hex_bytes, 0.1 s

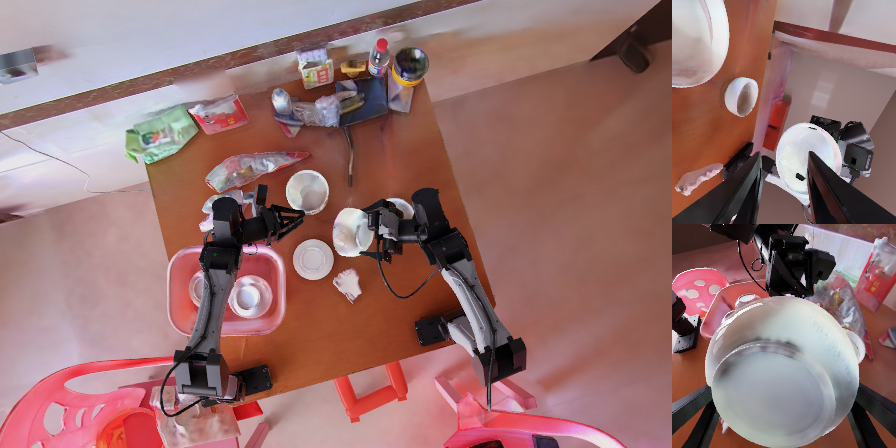R 56 1206 64, -90 43 0, 5 10 99, 95. L -99 1236 101, 91 29 28, 20 -93 32, 38. Camera 1461, -1 100 7, 100 1 0

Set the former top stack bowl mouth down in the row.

7A37F580581C72C80E71885A7D680D8AD81A8909AB
